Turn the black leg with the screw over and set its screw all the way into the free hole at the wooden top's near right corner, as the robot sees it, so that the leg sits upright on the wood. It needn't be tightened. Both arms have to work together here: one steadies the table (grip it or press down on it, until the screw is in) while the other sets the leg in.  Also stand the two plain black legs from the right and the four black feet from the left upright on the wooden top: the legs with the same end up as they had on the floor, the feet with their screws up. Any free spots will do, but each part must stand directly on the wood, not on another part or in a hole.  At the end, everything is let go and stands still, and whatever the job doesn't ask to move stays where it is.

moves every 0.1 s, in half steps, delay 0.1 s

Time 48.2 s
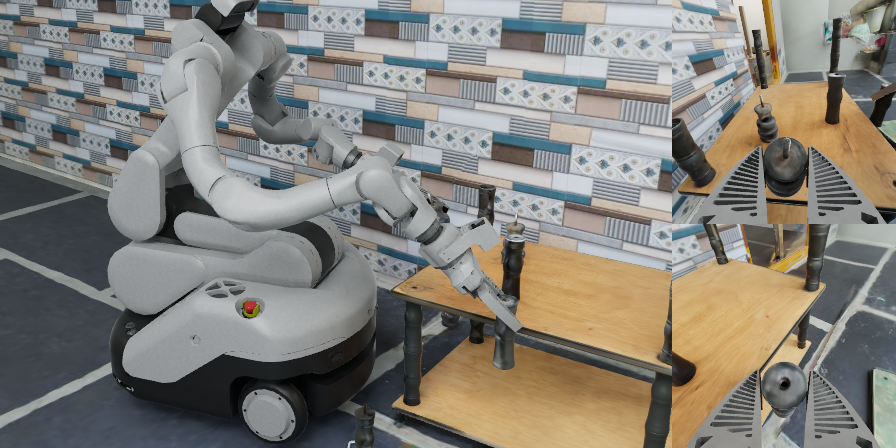C520 R593673602569572501497504400063e459620617 L569655704581544461453510413057e464616813 E500539

R516456498499494498490 L559482446498502507490e562556432
R513468500e512476476 L544480462
R513470500498496501490 L541486461500502504490
R519462495 L548496452499502509490
R522454501497496499490 L564488448499502509490
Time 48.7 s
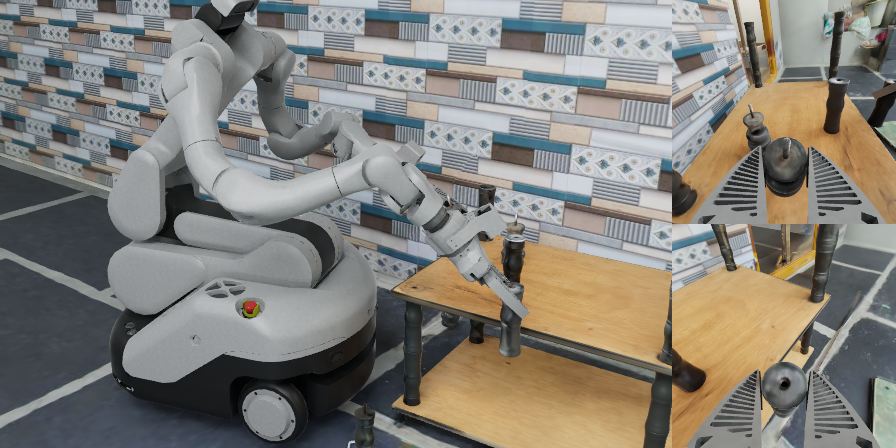C520 R596666603569572503501503400063e461617613 L579654696578548461452508413057e474624802 E500539

R515470505e513478482 L544486462
R515476507 L544488462500502504490
R522470502498498501490 L550500456501502508490
R525466516 L563496451501502508490
R518474513 L542490465
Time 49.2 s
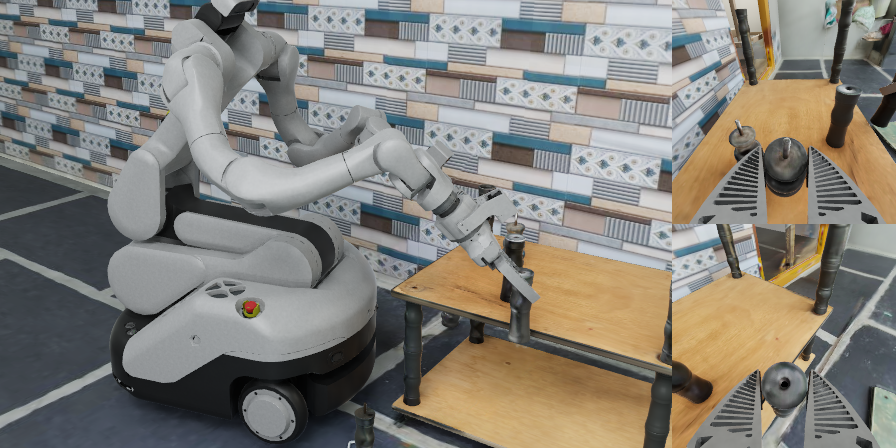C520 R602658605569572504504502400063e467611612 L594655686574554461451506413057e491627788 E500539

R516484515498498501490e514480491 L542492465500502506490
R516488520499496503490e518476491 L549504458502504510490e571476461
R525474510 L561500452502504510490e581466459
R519482510 L547492472
R513492517499498503490 L546492470500502504490
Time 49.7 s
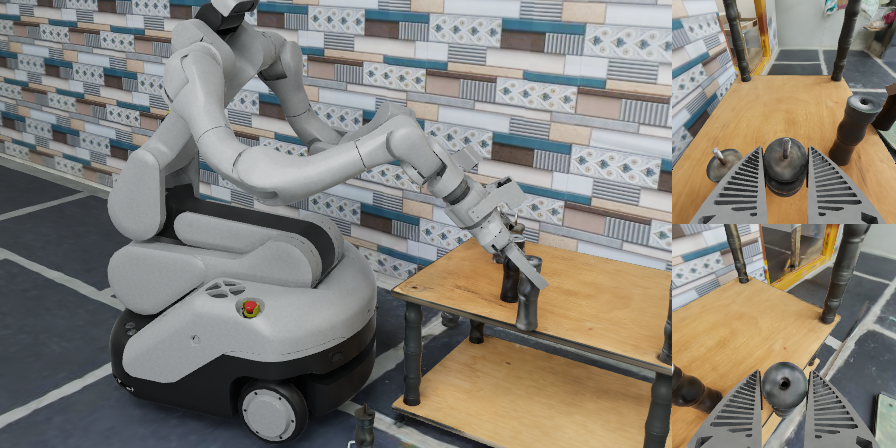C520 R606654610568573506506502400063e472606612 L606656679571560462450505414057e505623778 E500539

R514496516e519478499 L549506460501502508490
R519490523499498503490e521476499 L562504454502502510490
R517484506 L541496466500502506490e554458478
R517488511 L545496471502502506490e555450482
R518496519498498501490 L559504469503502507490
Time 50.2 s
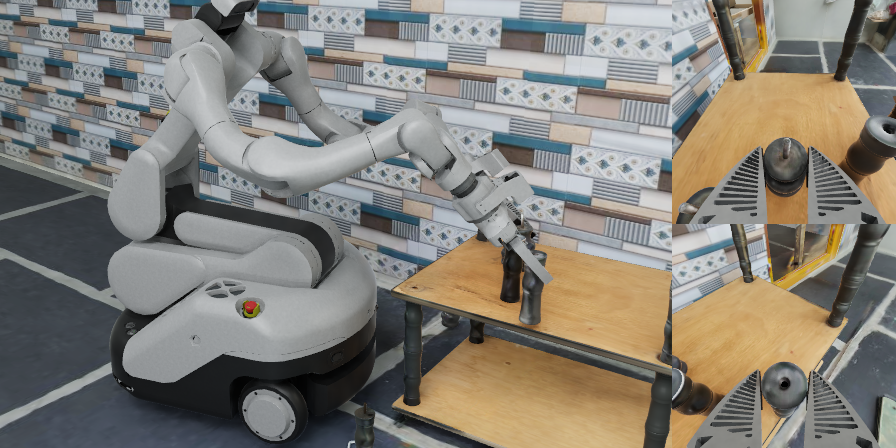C520 R609654614567574506507501400063e476603613 L616660672565566463448503414057e517615770 E500539

R517498522 L558498468500502506490
R518496519 L552496468500502504490
R514502516501500502490e513482500 L545502471500502506490
R513502512e513478495 L541500472
R513488495 L525492480
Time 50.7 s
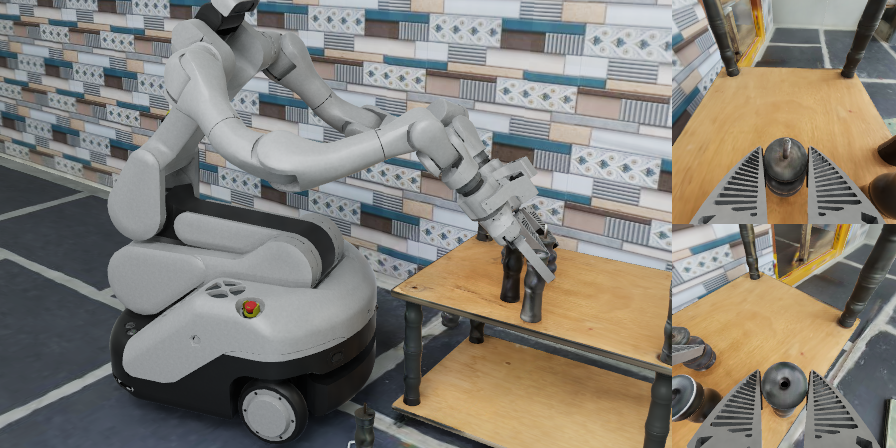C520 R612655620565576507509501400063e479601615 L628664666561570463447501415057e527604763 E500539

R507496497 L517496483501500502490e520470486
R505504502498500501490 L517504483e522466485
R504506505 L523496487499500503490
R506502504 L517496487
R504502500e501490491 L510498486
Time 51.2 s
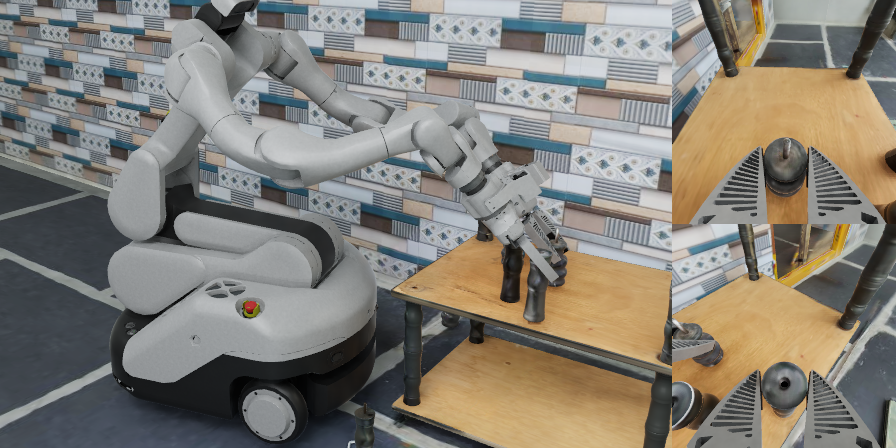C520 R613656620565576506509500400062e480599615 L633665664560572464448501415057e531598760 E500539

R504502499e500490487 L504496488
R507494489 L505496490
R504498494 L505500490
R502502499 L505502490501502502490
R502504499 L505502490
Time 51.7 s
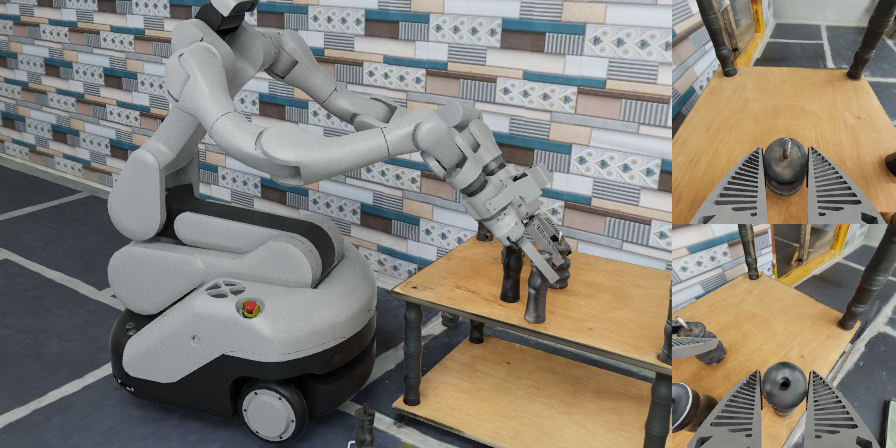C520 R613656620565576506509500400062e480599614 L634667663559572464447501415057e532597758 E500539

R500504500 L503498490
L499498492
Re499494492 L497498493
Re499494492 L497498493
R504494494 L497498493
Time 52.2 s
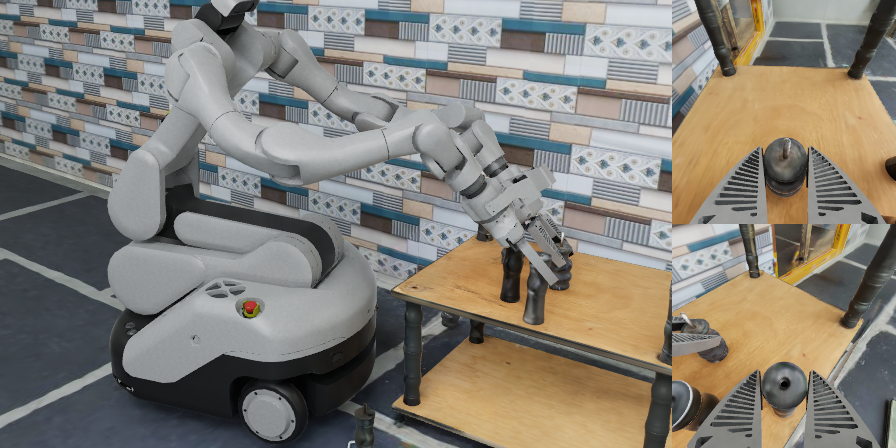C520 R613658621565576506509500400062e480598613 L634667662559572464447501415056e533596757 E500539

R503496497 L498498494
hold
hold
hold
R502498499500500500522 L500500500498500501526
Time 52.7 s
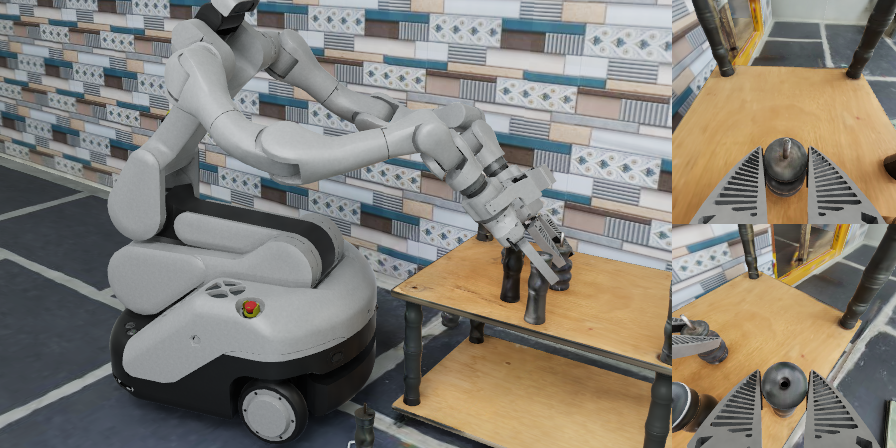C520 R613657620565576506509500400062e480598613 L634667662559572464447501415056e533595757 E500539

R499498498500500500522 L498500501498500501526
R498498501500500500521 L499498503500500500524
hold
R481494501500500496500 L481494513497498497500
R464488501501500491500 L464486524493498492500
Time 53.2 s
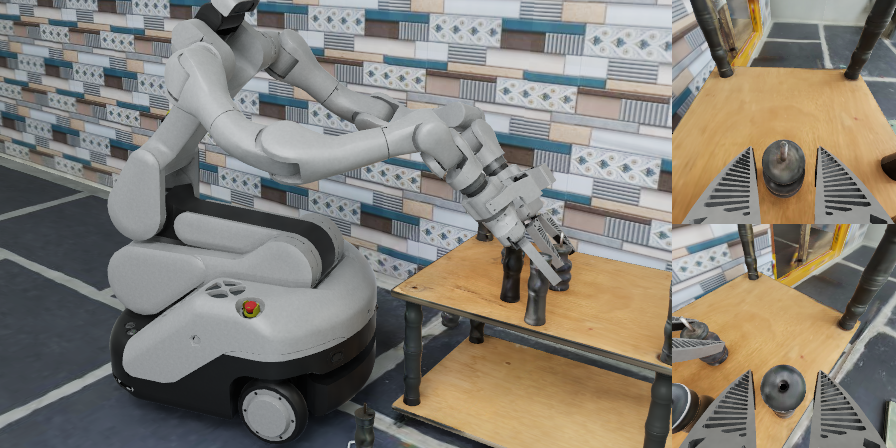C520 R613655620567574505509500400083e477599611 L634664662560571463447500415080e531598760 E500539

R445490501501500491500e433534457 L444490532490500491500
R437486504499500492500e431530457 L434488535491498493500
R441478501499500492500 L436484535489498493500
R440480505499500492500 L433484531489498498500
R437480509498500494500 L434482535489496498500
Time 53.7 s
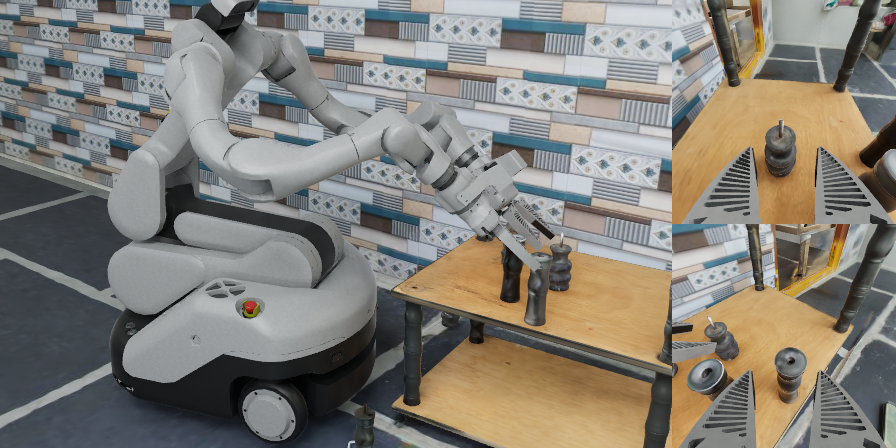C520 R600648622573568505509499400083e464605603 L621657668566562457448495415080e520610774 E500539

R436480511498500494500 L431482532489496498500
R454492509 L451494523494496500500
R454494509499500498500 L453498528494496502500
R448478511499500496500 L446490537490494502500
R438474512496500495500 L436492545488492502500
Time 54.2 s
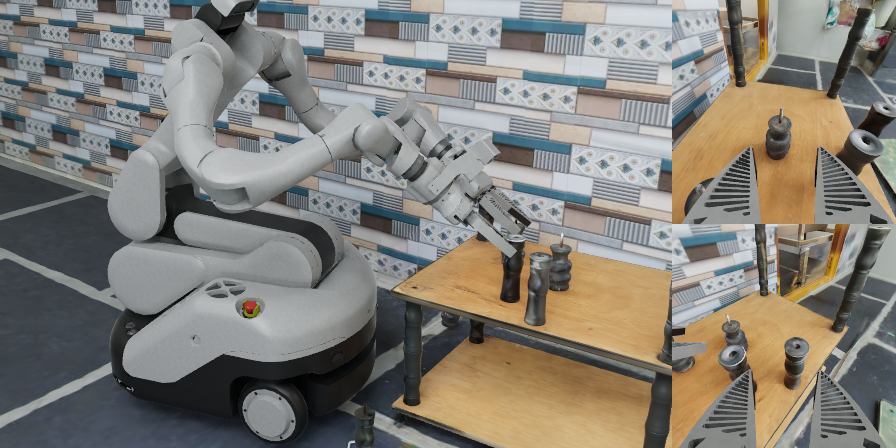C520 R588641625576565505508497400083e453608598 L608651676569557455452489413080e508618783 E500539

R456488508e461496480 L452502531493494503500e445532518
R457490510499500498500e458494479 L458514535495494504500e444530516
R448480509499500496500 L454518549495492504500
R438476510496498495500 L448522562495490504500
R456492508 L462520540498494505500
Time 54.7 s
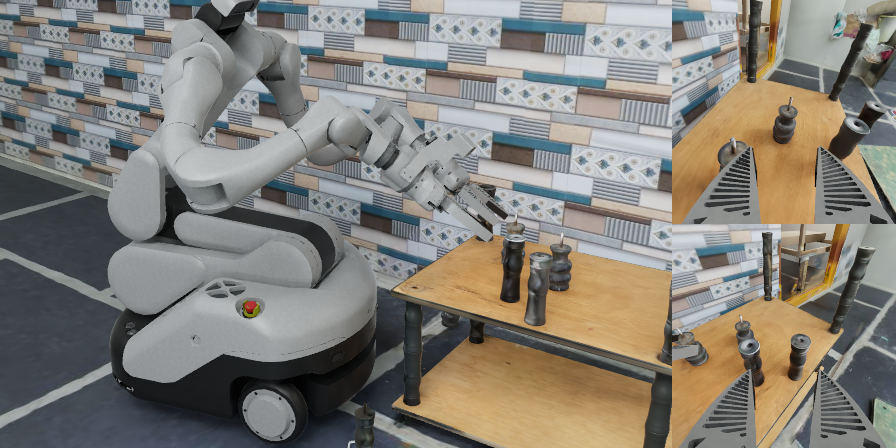C520 R576634628579562504509495401083e442606593 L598651687571555456458483411080e494625790 E500539

R453494507 L467526542498494505505e446516516
R443484508499500498500 L470528556497490503505e433518521
R435486509499498496500 L458542560498490505500
R452500507 L470530541500494504500
R447510507 L476530545501492504500
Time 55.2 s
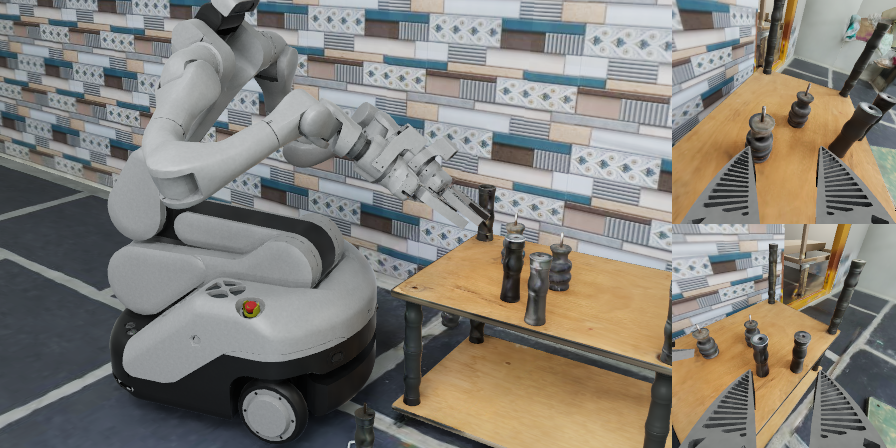C520 R564631629580560504510493401083e430603589 L591657698572556459464479409084e479627796 E500539

R438502506500496500500 L479532557501490504500e442504517
R428508508 L473542565500488504500e432502519
R445520506e445502506 L477532541500494504500
R445532506500496504505e442526522 L477532543501492504500
R435534503501492502505 L480536554501490504500
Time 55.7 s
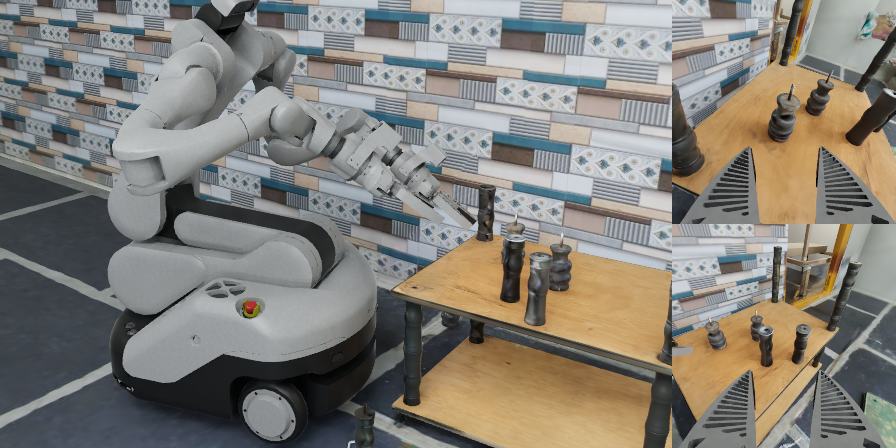C520 R553627629582557505511492401085e415599588 L587663710574558465472479406084e468627801 E500539

R419552507502492506500 L474544563502488506500
R434558512503494509500e439534536 L482532543501492504500
R443556506505494509500e443540542 L482530543501492504500
R444544493503494503500 L482536556503490503500
R431556494504494505500 L477544564503488503500e448494509
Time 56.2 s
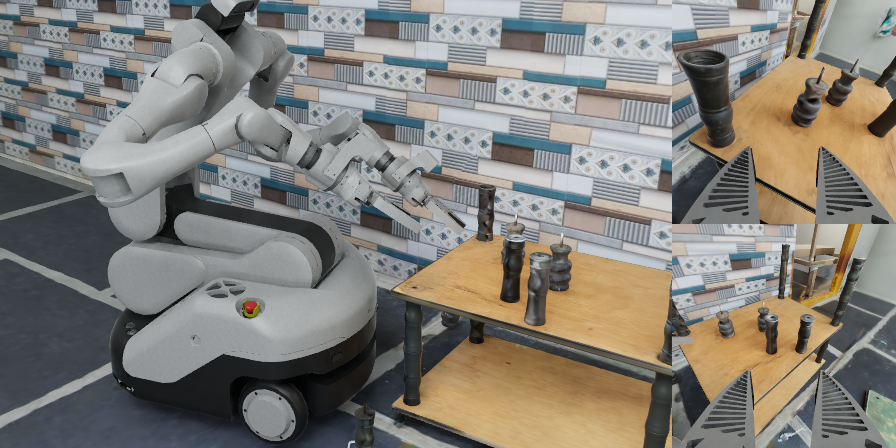C520 R540633627582557510517493402087e399606597 L583672722575560472480480404084e459625804 E500539

R448548502505496507500 L482532543503492503500e460498502
R452550498505496507500 L479532542502490506506
R455548487501494504500 L482536556503488503506
R445558489503494503500 L480544567504486505500
R459544492 L483534545504490505500
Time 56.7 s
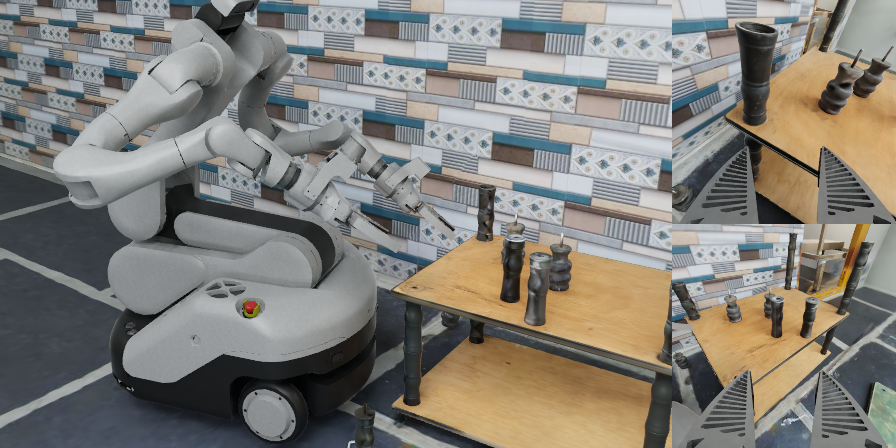C520 R529644625580558515523494403087e383608606 L579680735575563480490481402089e450623805 E500539

R461548493503498503500 L483532545503490503500
R464550484501496502500 L481538558503488503500
R455560483503496503500 L476546567504486505500
R467544487 L483532547503490503500
R470544488501498502500 L483530545503490503500
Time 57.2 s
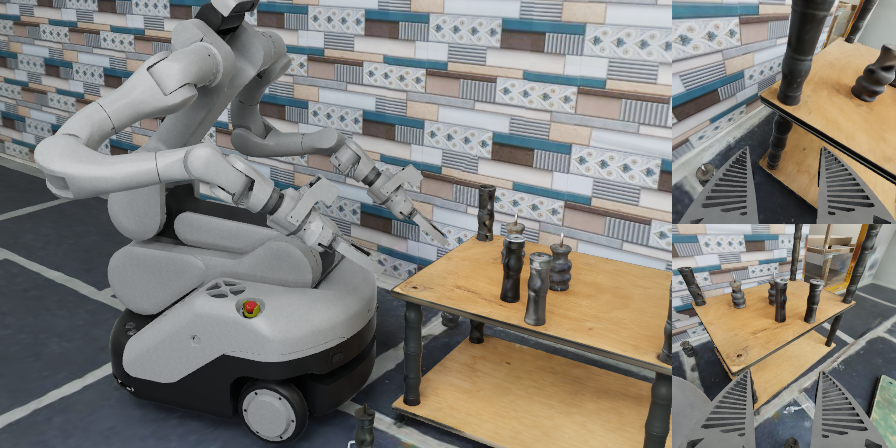C520 R522654623579559518525496403087e372605613 L575688745575565488498484401089e443622806 E500539

R469554486501496502500 L482536556506488504500
R460566485501496502500 L478544566506486504500
R472546489 L485530551503490503500
R475546490501498502500 L484530549503488503500
R474556486501496502500 L480536556505486502500
